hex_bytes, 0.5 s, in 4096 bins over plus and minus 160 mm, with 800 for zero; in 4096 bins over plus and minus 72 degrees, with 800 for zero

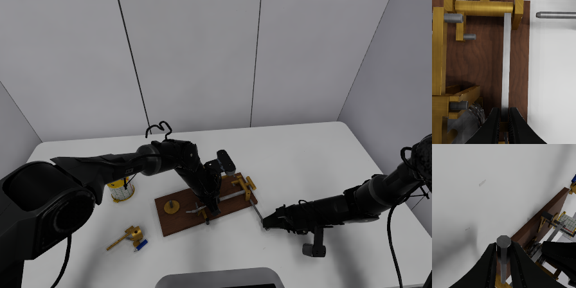R 127 586 324, -77 62 16, -64 -73 -23, 10. L -12 579 393, 33 94 11, 36 -1 -93, 7. Camera 635, -1 69 73, 100 1 0

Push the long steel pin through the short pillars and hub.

7FF80380C7FF804800FFF800800800800800800FFF
